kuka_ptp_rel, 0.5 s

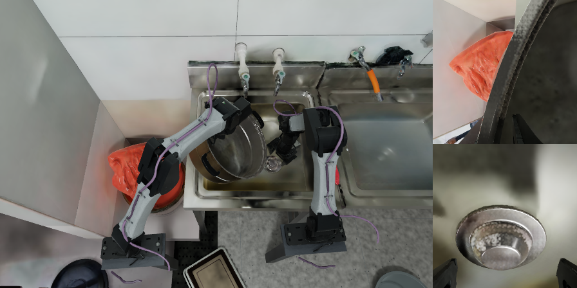R joints 3 137 74 -34 -8 57, 347 -271 48, -12 14 -98, -82 -57 2, 70. L joints -48 132 123 -83 -38 -41, 372 51 305, 44 43 -79, -1 -88 -48, 15. Camera -127 23 1137, 46 -2 -89, -7 -100 -1

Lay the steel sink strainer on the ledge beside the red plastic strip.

R: PTP_REL {A1 2.82, A2 3.42, A3 -0.72, A4 4.58, A5 -0.31, A6 2.73}
L: GRIP(0.0)
